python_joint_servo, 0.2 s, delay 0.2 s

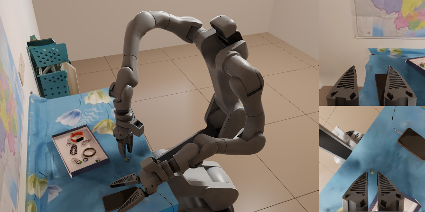R joints 46 4 -133 -86 54 -21 50, 316 61 56, 0 0 -100, 77 63 0, 36. L joints 91 5 -17 -136 -7 48 -12, 423 336 95, 93 0 -38, 0 -100 0, 119. Base. Camera 525 1131 1060, -27 -78 -56, -95 33 0
right.servo_j([0.795, 0.061, -2.325, -1.499, 0.937, -0.370, 0.866])
right.gripper.move(0.036)
left.servo_j([1.592, 0.090, -0.300, -2.367, -0.123, 0.835, -0.207])
left.gripper.move(0.119)
base.move(0.000, 0.000, 0.000)

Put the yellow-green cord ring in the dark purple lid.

right.servo_j([0.768, 0.069, -2.336, -1.486, 0.930, -0.370, 0.851])
right.gripper.move(0.038)
